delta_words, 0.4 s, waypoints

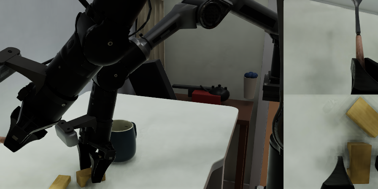R -114 415 722, -19 98 -11, -52 0 85, 55. L -193 237 508, -64 75 16, 15 -8 99, 11. Camera 439, 0 31 95, 100 0 0

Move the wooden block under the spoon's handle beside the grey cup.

R right 1 down 4 away 1 cw 1 close 40 L right 0 tipaway 0 close 11
